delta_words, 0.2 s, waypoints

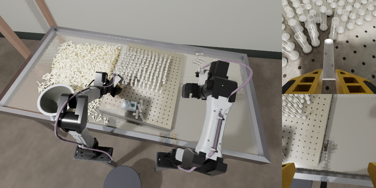R 278 607 353, 4 89 44, 100 -1 -8, 94. L -120 840 524, 56 66 50, 69 -4 -72, 15. Camera 958, 2 87 49, 100 -2 0

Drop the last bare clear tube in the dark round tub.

R right 0 L left 1 up 15 away 7 tipaway 3 close 4
